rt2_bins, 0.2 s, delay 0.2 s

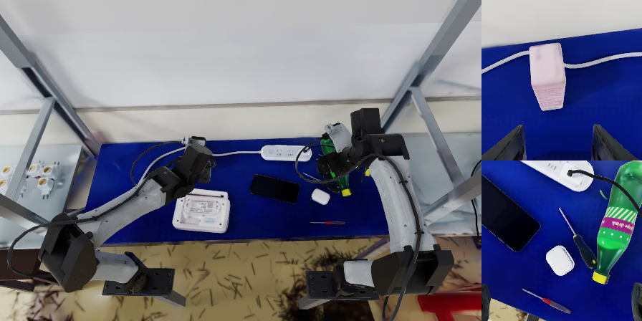R 297 -272 236, 37 16 -92, 45 -89 3, 98. L 331 136 171, 72 -3 -69, -7 -100 -3, 46. Camera -132 -18 972, 51 2 -86, 2 -100 -1

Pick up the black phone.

0 130 138 117 126 131 143 0 128 128 128 128 127 128 138
